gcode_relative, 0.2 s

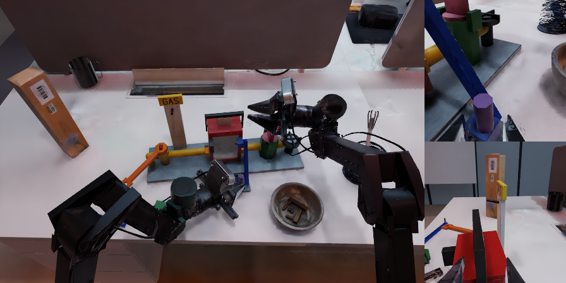R 514 -55 200, 3 100 9, 100 -3 1, 29. L 391 -24 48, 60 -77 -20, -79 -62 2, 23. Camera 0 1 707, 63 7 -77, 6 -100 -4

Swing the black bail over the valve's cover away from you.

T1 G91 G1 X-3.7 Y14.2 Z2.6 A0.1 B-0.6 C0.9 S30.2
T2 G91 G1 X-14.3 Y20.0 Z5.3 A0.6 B0.7 C1.1 S25.6
